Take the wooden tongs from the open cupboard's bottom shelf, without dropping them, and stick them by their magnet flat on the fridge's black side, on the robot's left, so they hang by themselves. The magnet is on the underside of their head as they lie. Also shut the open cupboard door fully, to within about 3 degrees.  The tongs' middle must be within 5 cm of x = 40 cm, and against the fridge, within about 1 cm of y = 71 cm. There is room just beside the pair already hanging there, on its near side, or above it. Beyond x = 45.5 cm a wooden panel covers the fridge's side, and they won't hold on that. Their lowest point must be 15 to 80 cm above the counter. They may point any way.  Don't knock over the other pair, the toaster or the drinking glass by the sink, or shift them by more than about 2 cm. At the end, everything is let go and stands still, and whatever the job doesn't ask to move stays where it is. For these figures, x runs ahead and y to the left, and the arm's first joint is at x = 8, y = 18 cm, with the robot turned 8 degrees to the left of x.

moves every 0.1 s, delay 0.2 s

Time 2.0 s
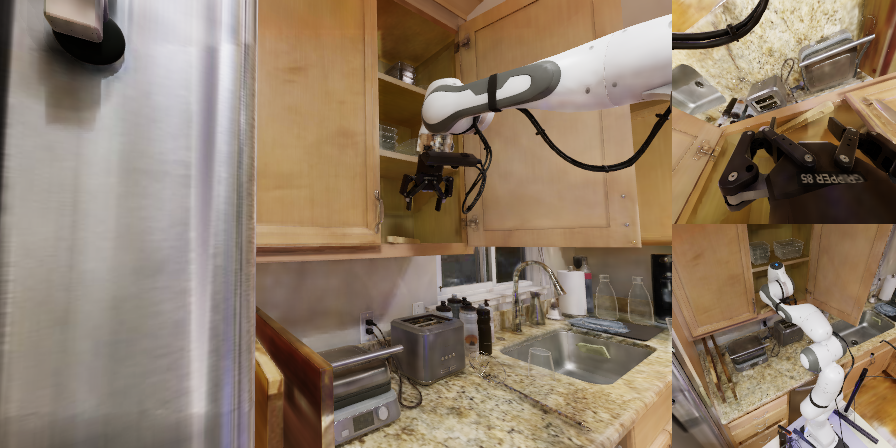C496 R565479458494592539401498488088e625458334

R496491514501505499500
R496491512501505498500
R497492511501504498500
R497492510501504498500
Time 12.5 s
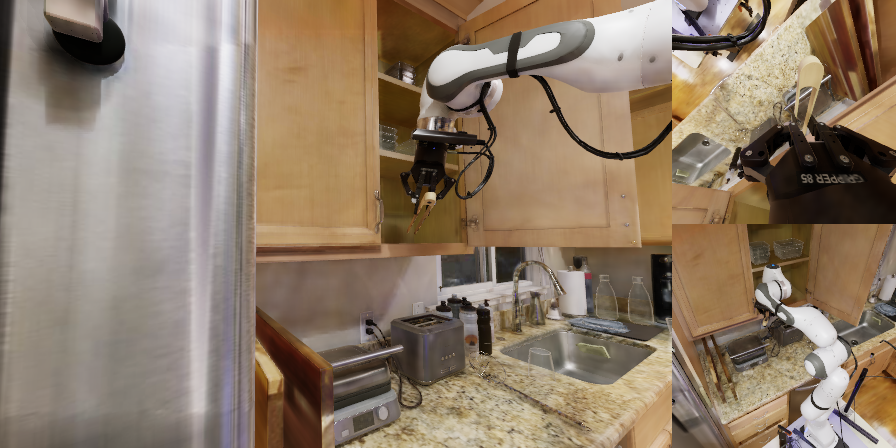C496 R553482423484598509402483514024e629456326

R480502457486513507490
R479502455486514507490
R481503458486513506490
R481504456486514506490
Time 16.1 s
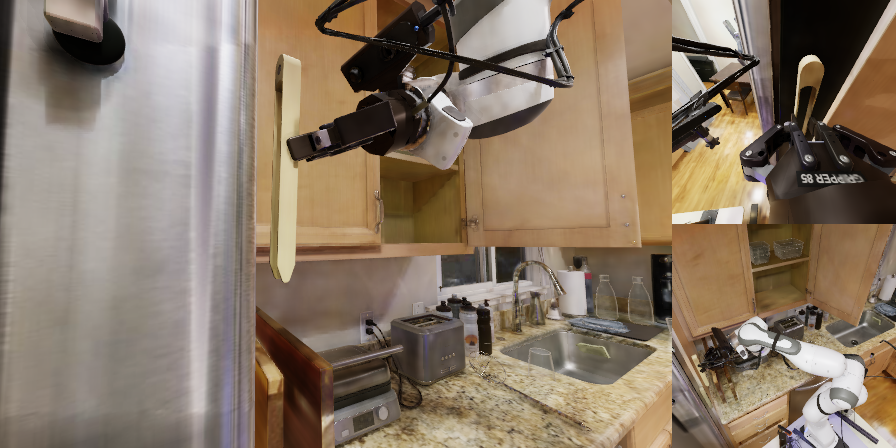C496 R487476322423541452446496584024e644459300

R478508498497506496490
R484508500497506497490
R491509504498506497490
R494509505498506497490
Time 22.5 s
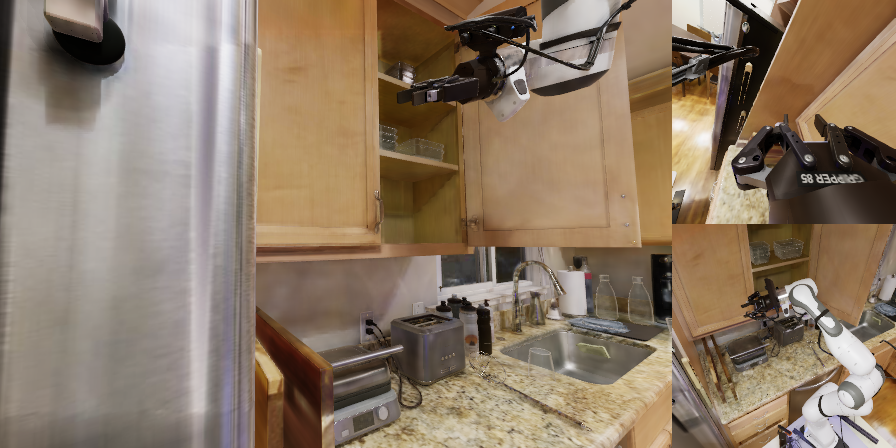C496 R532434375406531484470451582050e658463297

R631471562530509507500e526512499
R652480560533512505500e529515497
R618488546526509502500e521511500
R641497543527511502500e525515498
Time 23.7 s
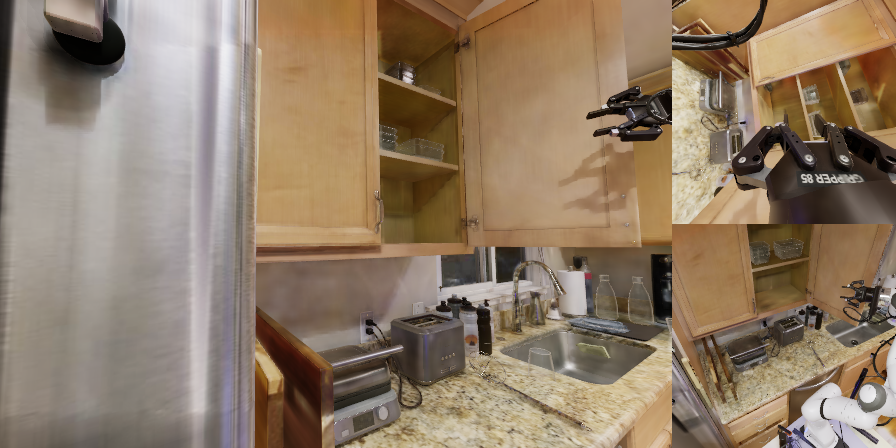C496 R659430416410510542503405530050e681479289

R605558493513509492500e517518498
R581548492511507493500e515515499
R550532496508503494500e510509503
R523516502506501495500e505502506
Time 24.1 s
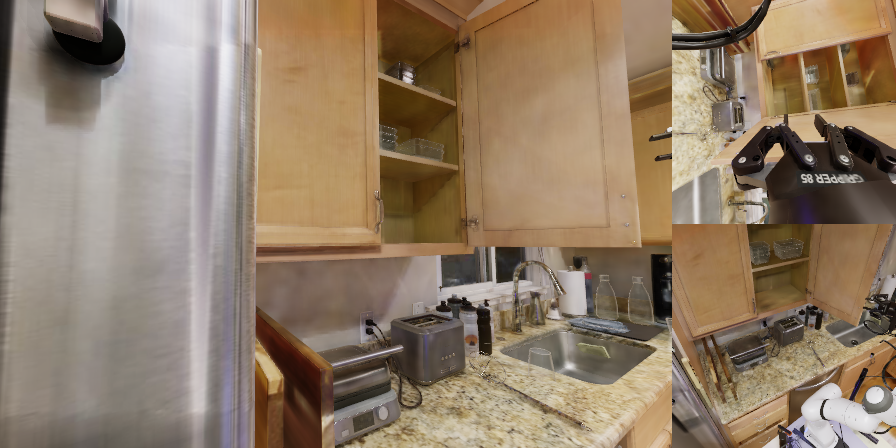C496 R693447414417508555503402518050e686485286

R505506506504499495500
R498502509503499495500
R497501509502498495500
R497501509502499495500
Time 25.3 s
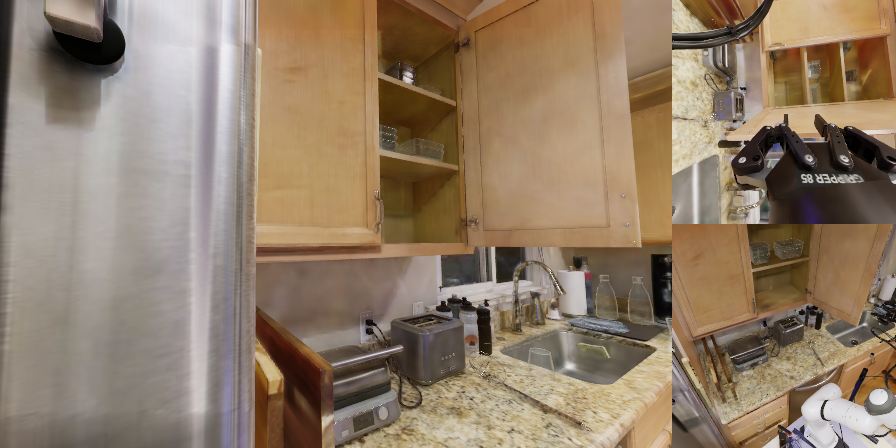C496 R702452412418507557500401513050e688488285

R502501504
R502501503
R502502503
R502502503
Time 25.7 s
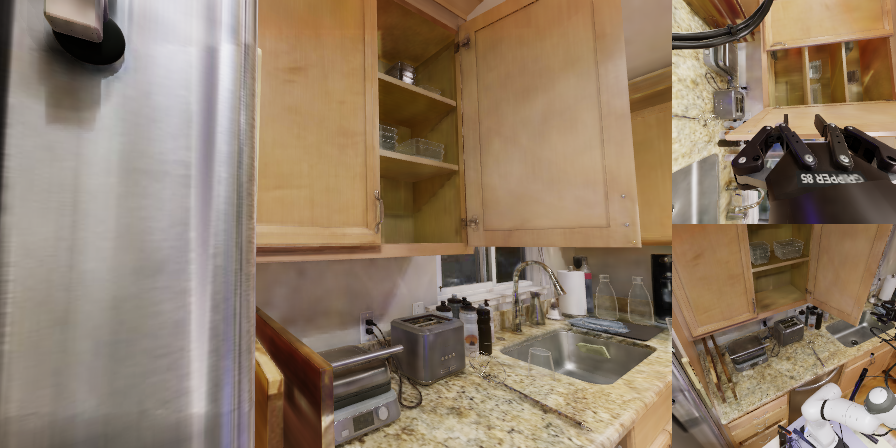C496 R702452413418508557499401512050e688488285

R502502503
R502502503
R502502503
R502501503
R501501503
R501500502
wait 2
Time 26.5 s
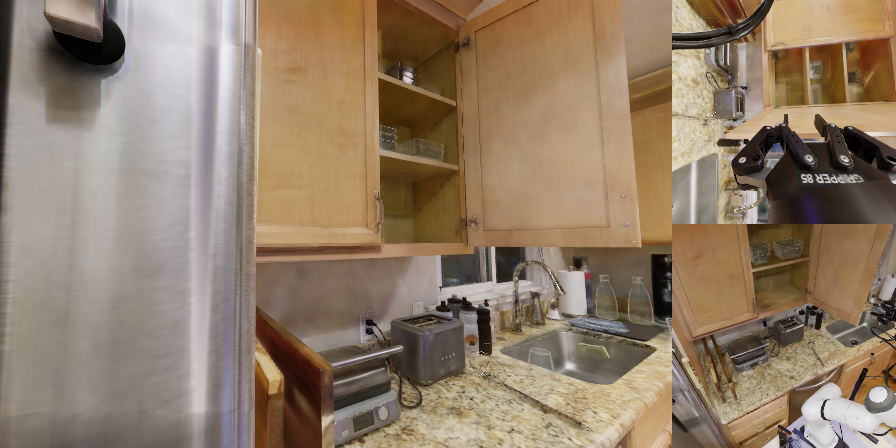C496 R702453414418508557498401512050e689487286

hold
R507500509500500500460
R513500518499500500460
R521499528499500500460
R526499536500499500463
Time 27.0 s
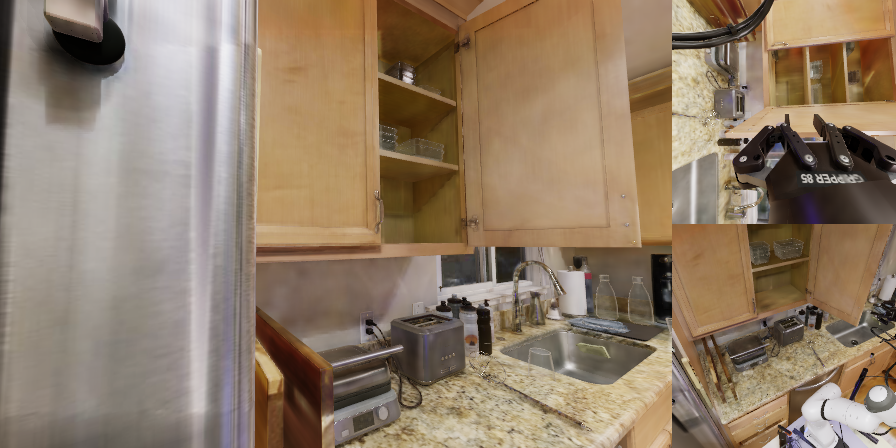C496 R703453415418508557498401512042e689487288

R528498537500499500472
R529498539500499500482
R529497540499499500491
R529497541
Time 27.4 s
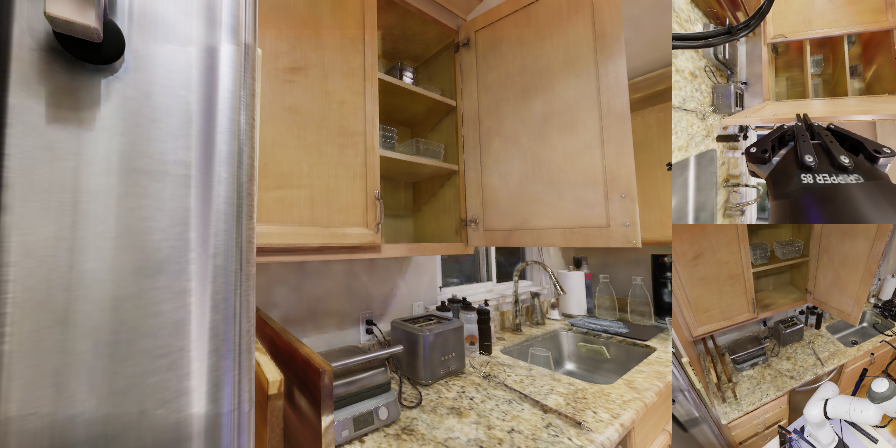C496 R710453425418508557498401512004e694488299

R523496531
R509496533
R497496534497501502500
R491498534497501502500
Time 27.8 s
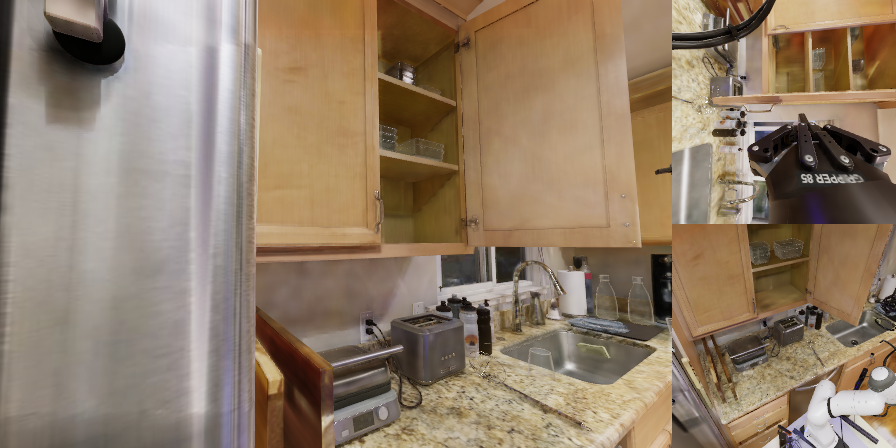C496 R716454435417509556496401510000e699490313

R483499536497502502500
R477500537497503503500
R479501531497503503500
R477502520497503503500
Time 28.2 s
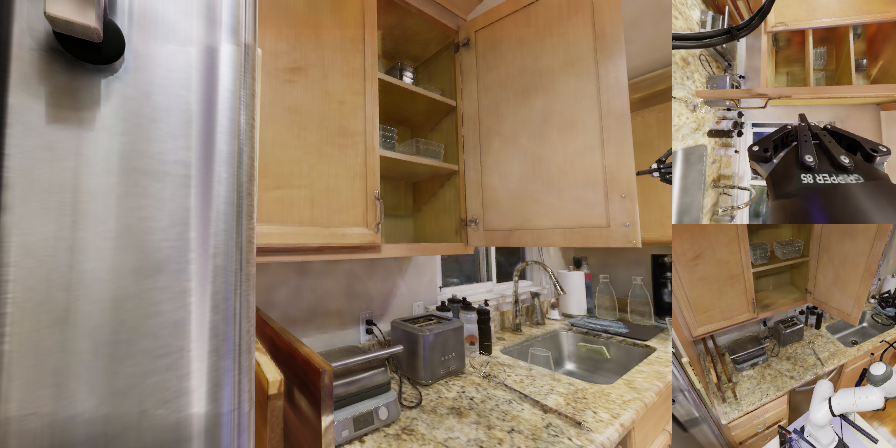C496 R712453444416509554495401510000e699490321

R476501509497503503500
R477501497498503504500
R478501488498504504500
R476502480498504504500
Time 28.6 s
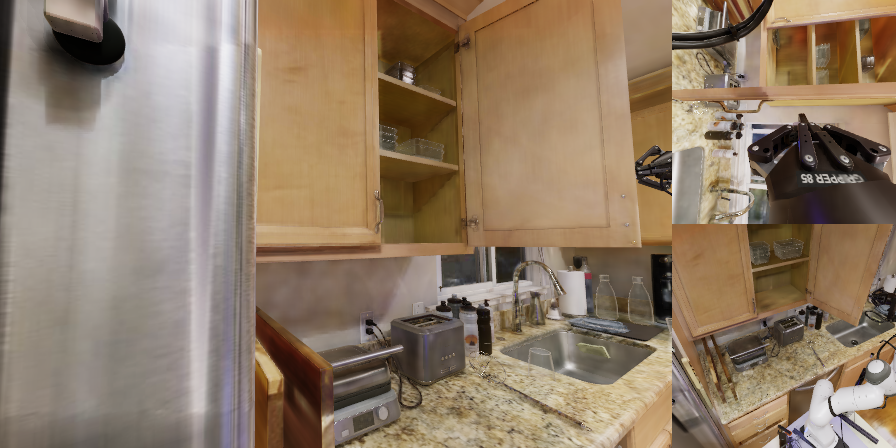C496 R704452451416511554493401511000e698488321

R474503477498504504500
R467504475499503504500
R461504472499502503500
R459504473499502503500
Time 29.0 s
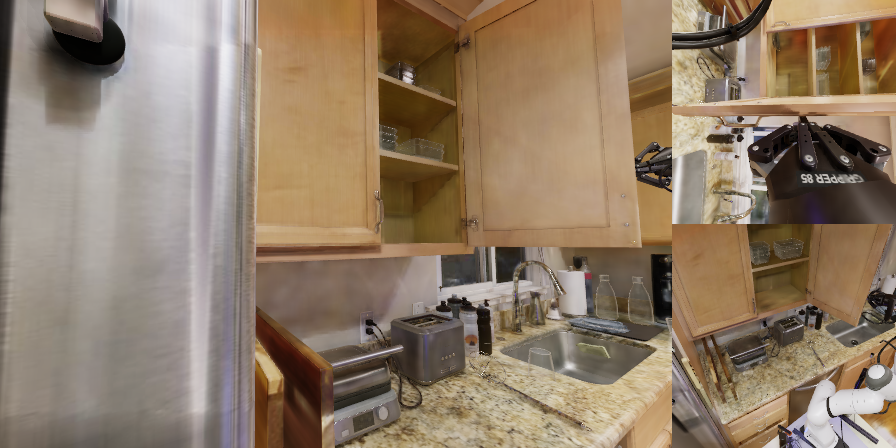C496 R698452445417512554494401512000e695485312

R457504474499503502500
R456504475499503502500
R455504475500503502500
R464504481500503503500
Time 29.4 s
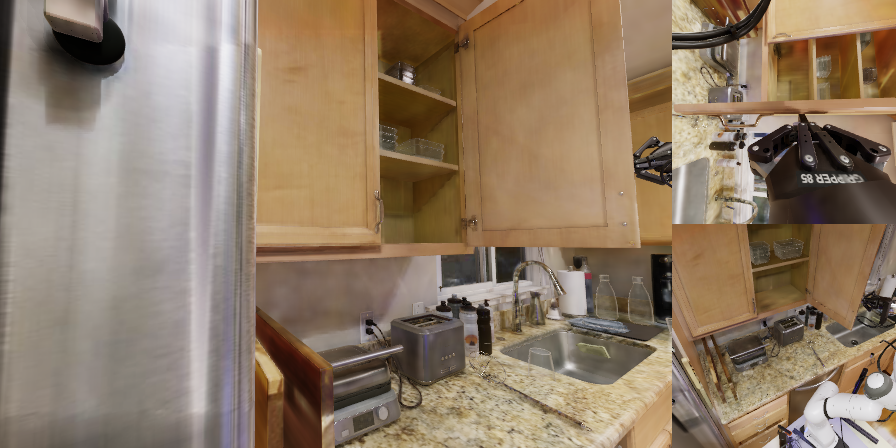C496 R687452436417514553493401514000e690482300

R463503481500503503500
R461501481501503504500
R455499478501503504500
R462498480502503504500
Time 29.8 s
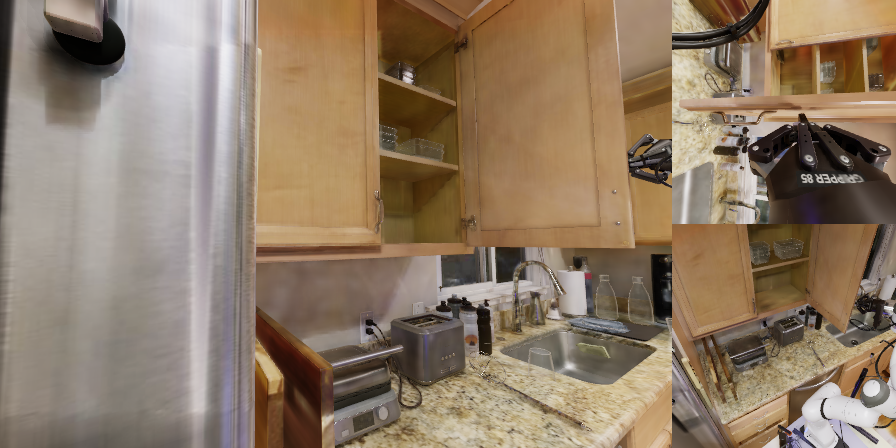C496 R676453430417516554491402516000e684480291

R460498479501503504500
R458497479500503505500
R452496478500503505500
R459496481499504505500
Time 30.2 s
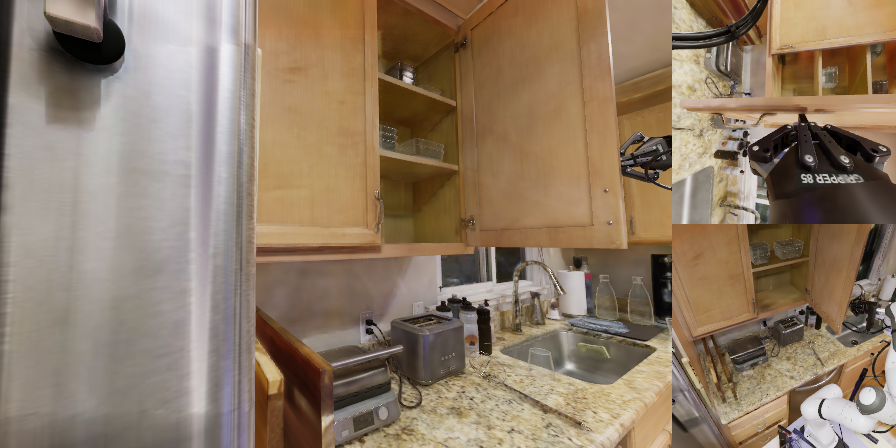C496 R666454426418518554490402516000e679480283

R457497482498505506500
R456497482497506506500
R451497482497506506500
R459498484497506506500
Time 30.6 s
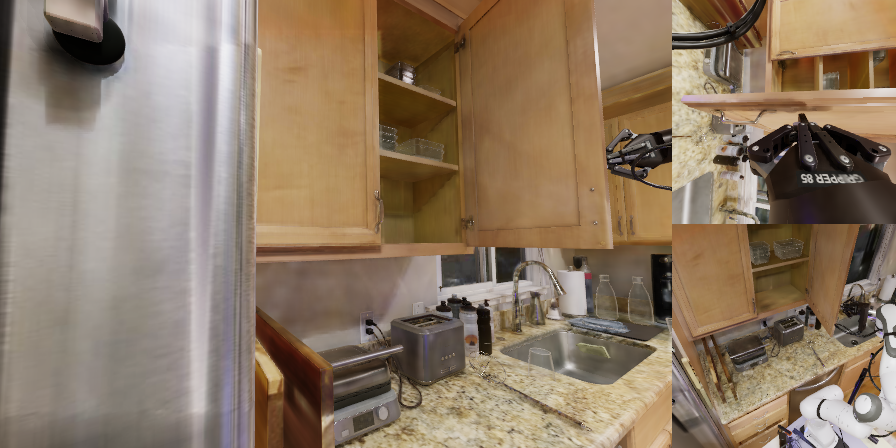C496 R654453422418518555489402517000e674481277

R458498486497507506500
R455499487496507507500
R450499488496508507500
R459500489496507506500
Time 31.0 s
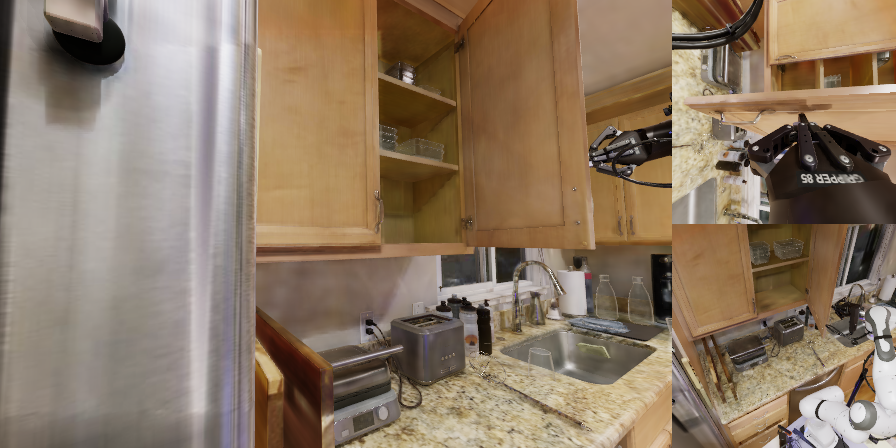C496 R643453419420519557491402520000e669482272

R458501490496508506500
R458500492495509507500
R453500494495510507500
R462502494496509506500
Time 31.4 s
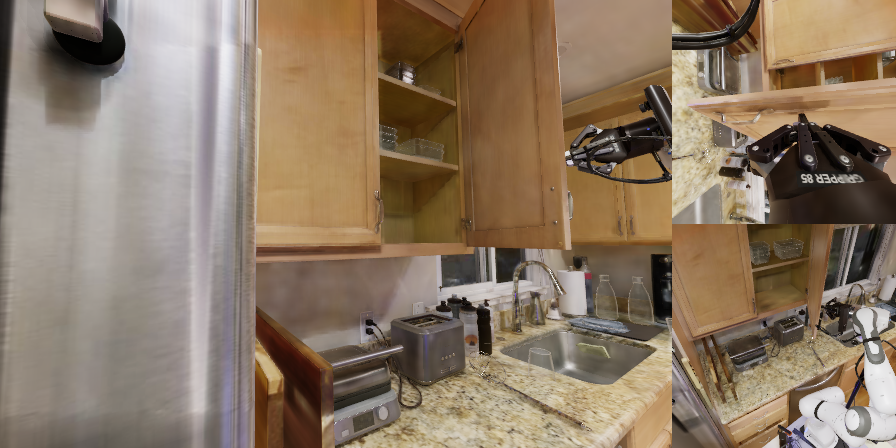C496 R631453418421519559493403523000e665482268

R461503496495510506500
R460503498495510506500
R456502500494511507500
R465503500495510506500
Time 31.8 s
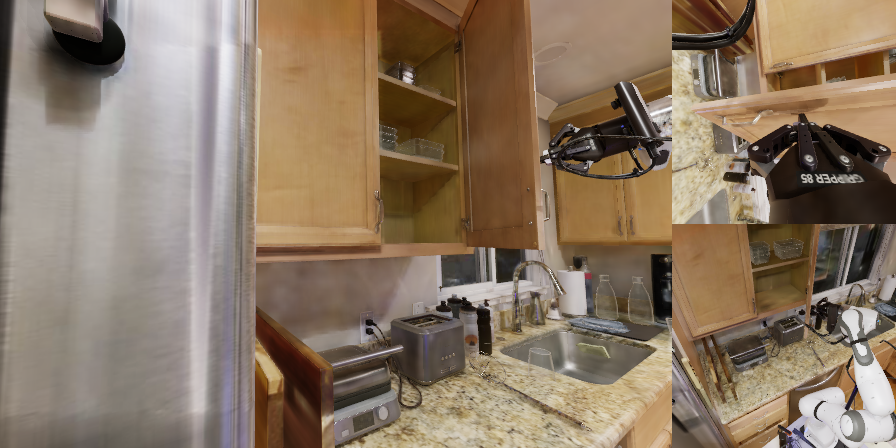C496 R617452418424520562498404527000e661482266

R465504502495510506500
R464504506494511506500
R460504510494512507500
R468505510495511506500
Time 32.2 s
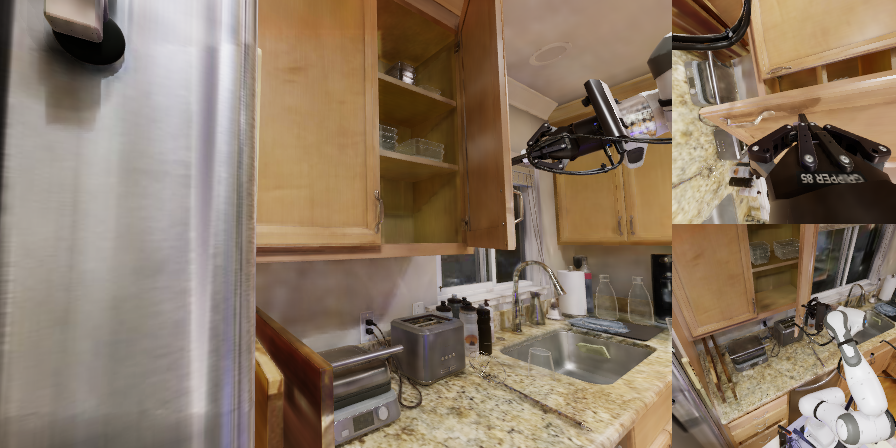C496 R605452418427520565502405531000e657481265

R469506514494511505500
R469505517494511506500
R465503519494512507500
R471501517495511506500
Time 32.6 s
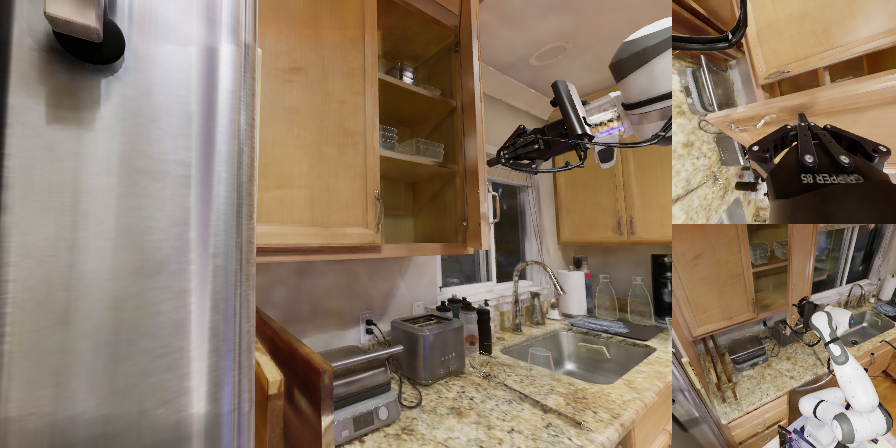C496 R593452420430521568506407535000e653478267

R470500520495511506500
R470499523495511506500
R466498526495512507500
R473498523496511506500
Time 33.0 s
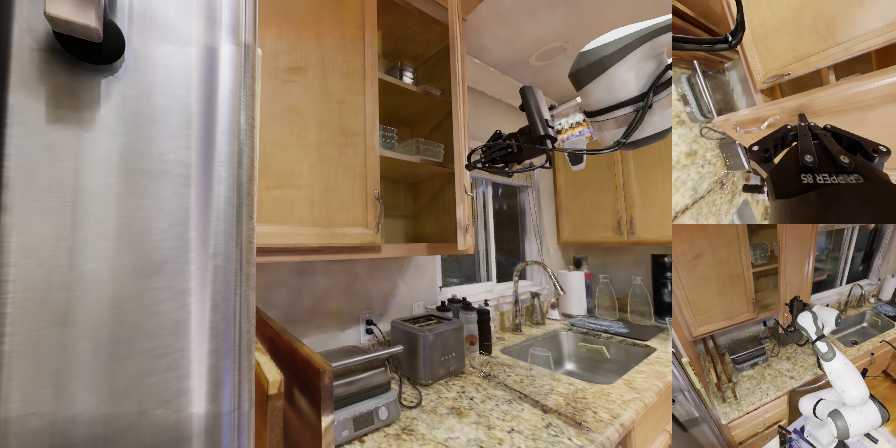C496 R583453424433522571510408539000e649475270

R473498526496511506500
R473497528495511507500
R469496531495511508500
R475495526496510507500
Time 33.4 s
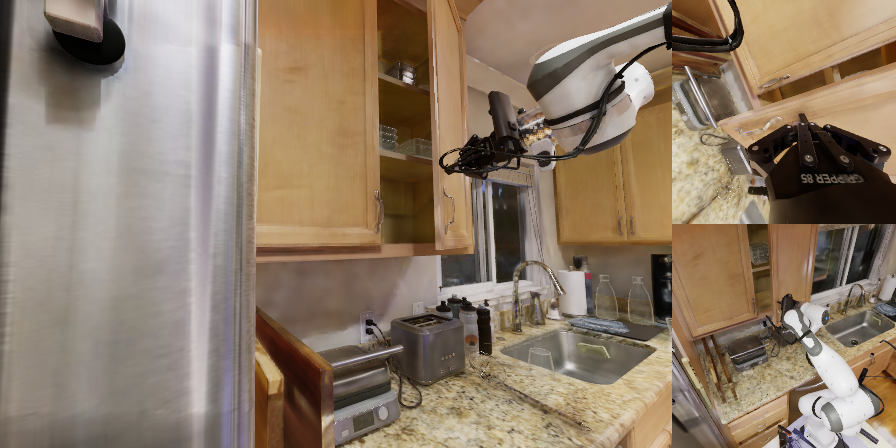C496 R572454429437524574515410542000e643469275

R474496528496510507500
R474495530496511508500
R473495531496512508500
R471495535496513508500
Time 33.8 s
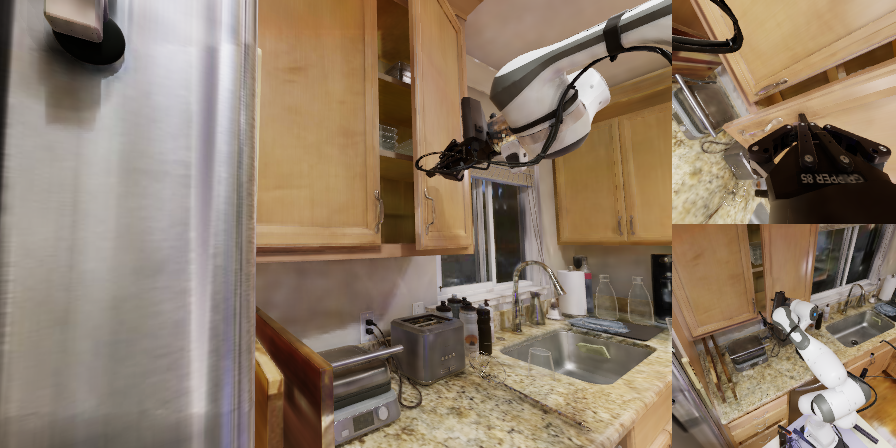C496 R561454437440526576521414546000e635464284

R471495537495514508500
R478495531496512507500
R481495530497511507500
R485494526499509506500
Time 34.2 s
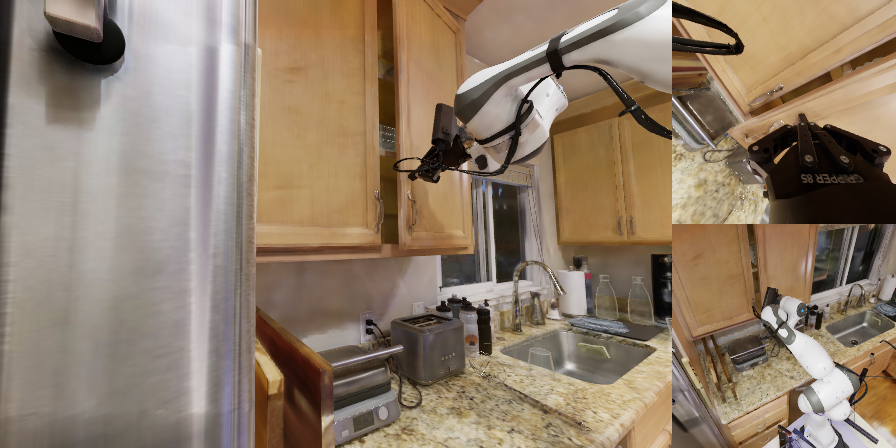C496 R552454446445528579529418549000e626461291

R490493520500508505500
R490494517501506504500
R492494515501505504500
R492495514501505503500
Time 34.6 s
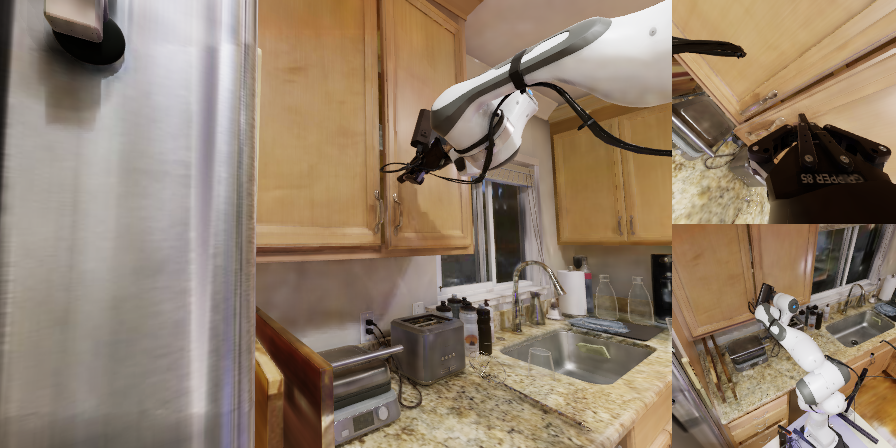C496 R547454453449529581534420550000e620460298

R494495511501505503500
R495496509502505503500
R495496508502504503500
R495496507502504502500
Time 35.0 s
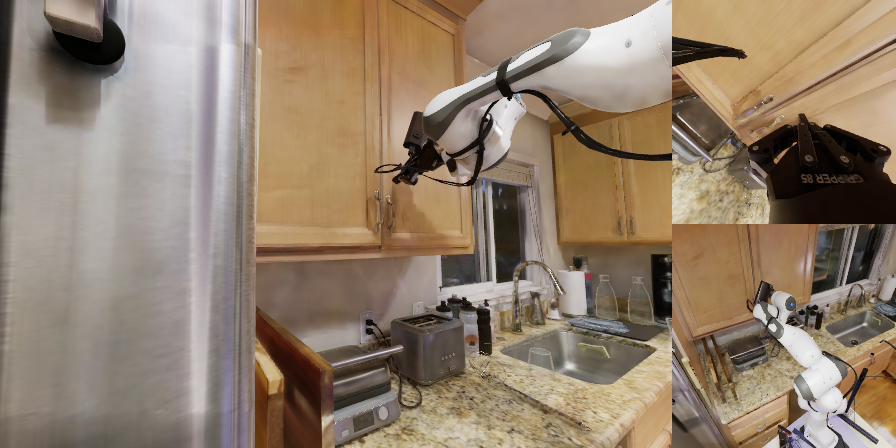C496 R544454457449529581536421550000e618459302

R494496507502504502500
R494496508502504502500
R496496506502504502500
R497497503502504502500
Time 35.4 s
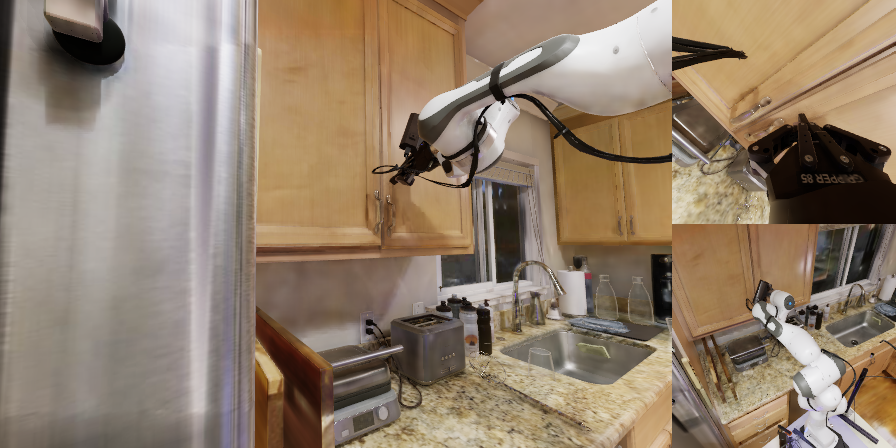C496 R543454459449529581536421550000e617459305

R499497501502504503500
R499497500502504503500
R499497500502504503500
R499497500502504502500
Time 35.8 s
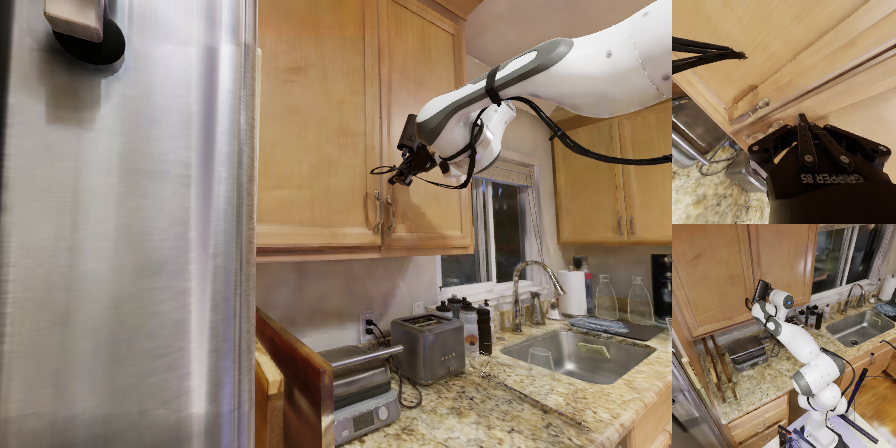C496 R542454460450529581536421550000e617458306

R499497500502504502500
R499497500502504502500
R499497500502503502500
R506492489502503502540
R511487479502503502540
R512487478502503502540
R518474466501503502540
R522464455500503502540
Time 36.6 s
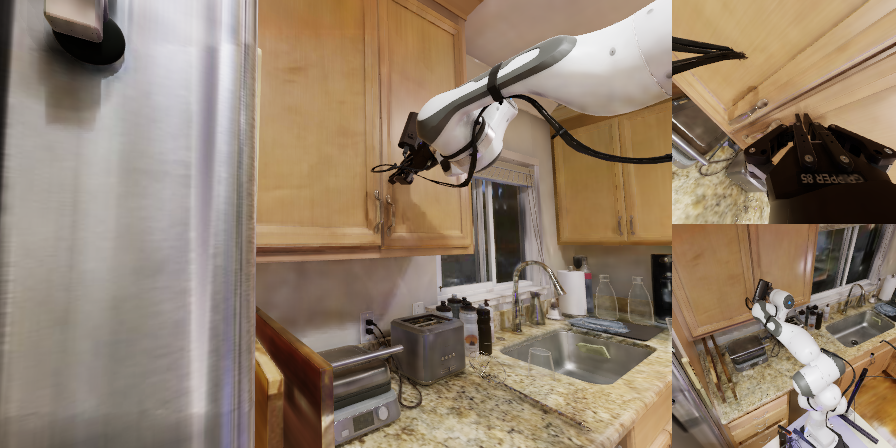C496 R543452459450528582536421549016e617459305

R519471459500503502540
R512481466500503502540
R505495478499503502540
R502506487498503502532
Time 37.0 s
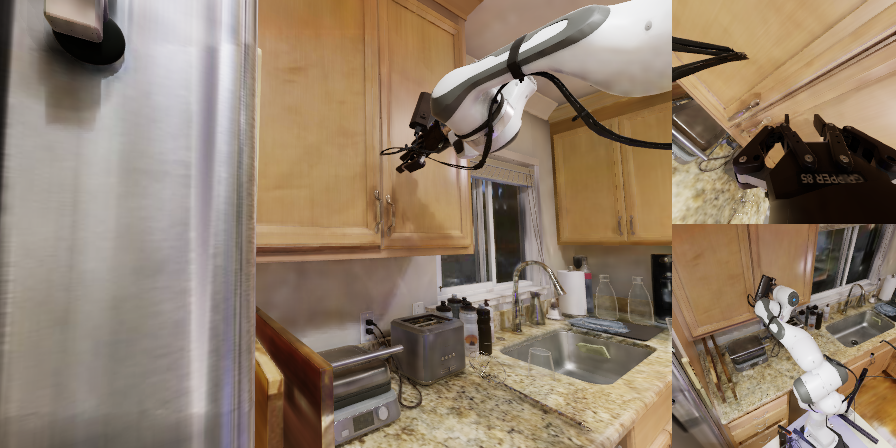C496 R548441452450526582536420548052e618460298

R503509492498503502523
R504508493499503502514
R504507493499503502505
R503506492499503502500
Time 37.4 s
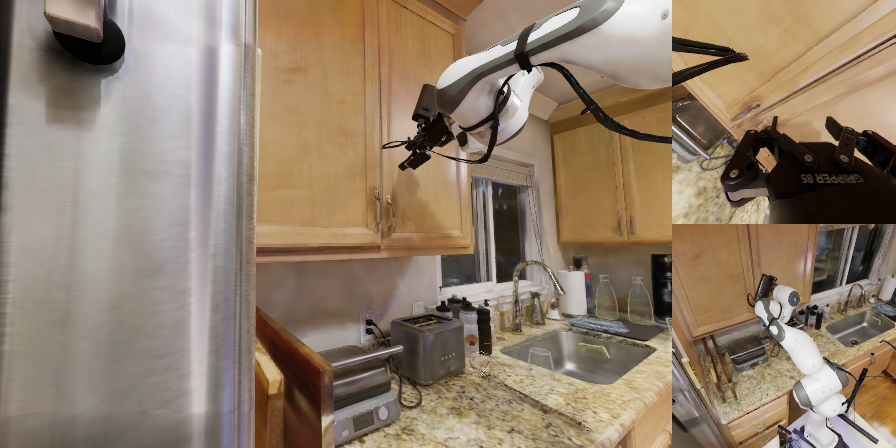C496 R548440449450526582536420548082e618461295

R503505492499503502500
R502505492499503502500
R502505492499503502500
R502505492499503502500
R502505492499503502500
R502505492499503502500
R502505492500503502500
R502504493
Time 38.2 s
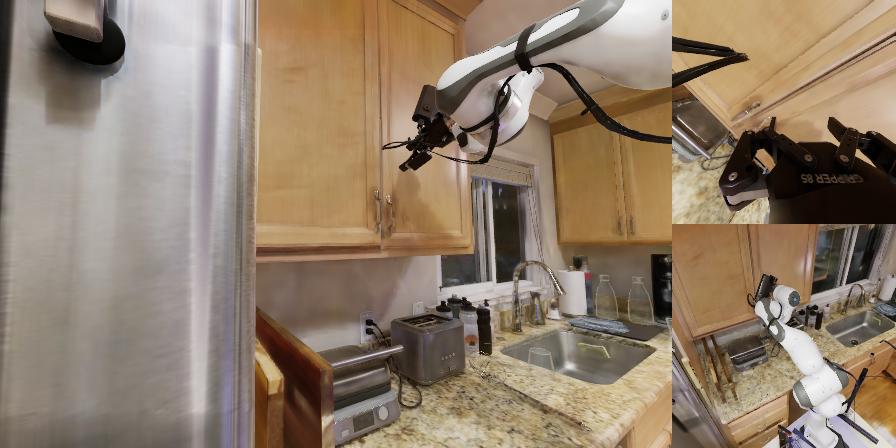C496 R548441449450527582537421548088e617461295

R501502495
R501501498
hold
hold
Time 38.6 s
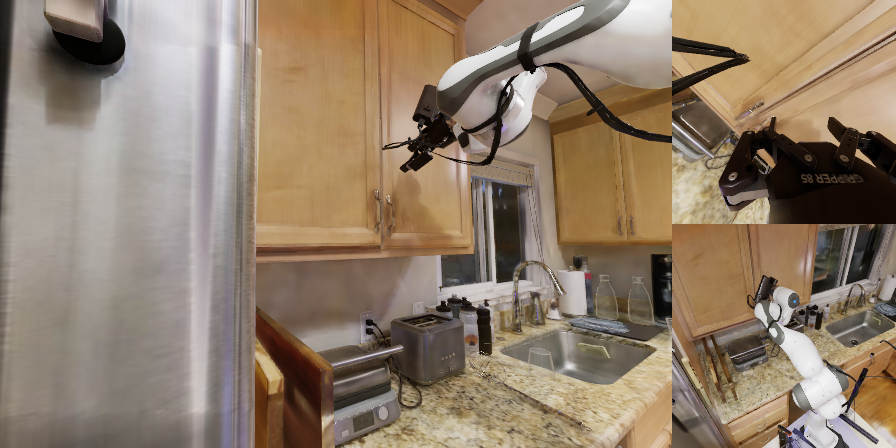C496 R549442447451527583538421548088e617462293

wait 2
R501498501
R501498501
R501499501
R501499501
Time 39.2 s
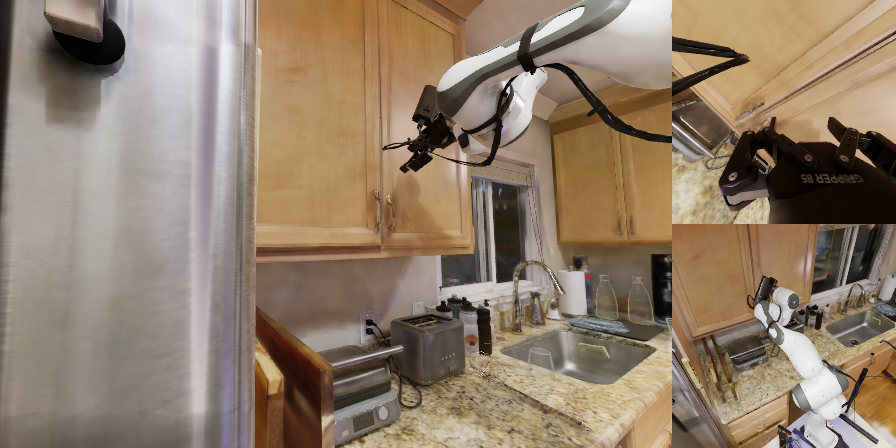C496 R549442447451527583539421548088e617462292

R501499501
R501499501
R502499501
hold
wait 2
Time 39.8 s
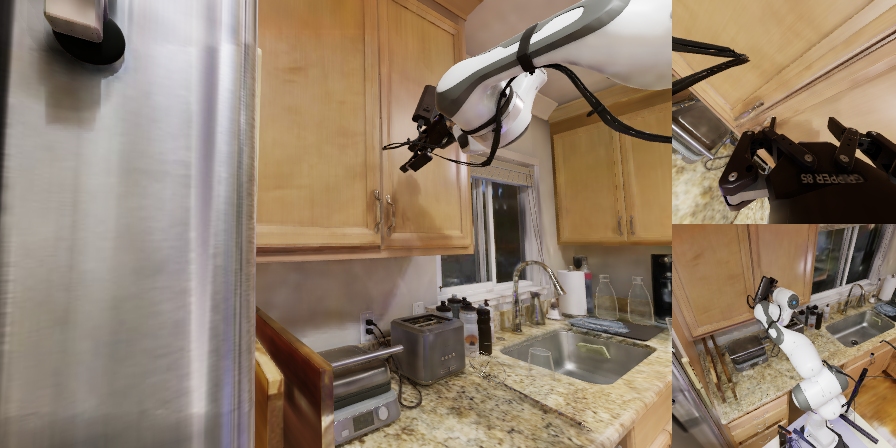C496 R549442448451526583539421548088e617462292

hold
hold
hold
hold
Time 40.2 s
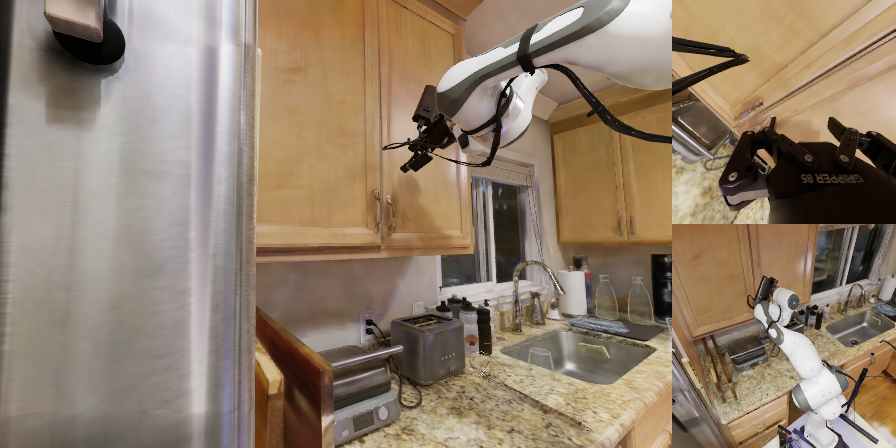C496 R549442448452526584540421547088e617462292

hold
hold
hold
hold
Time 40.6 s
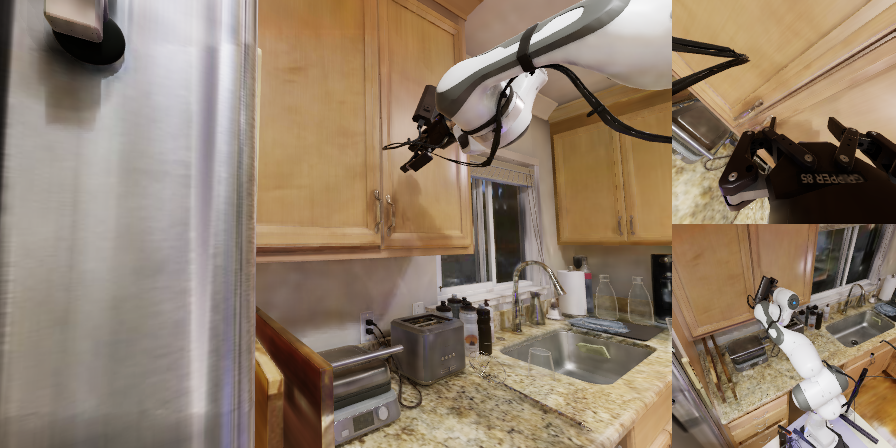C496 R549442448452526584540421547088e617462292

done
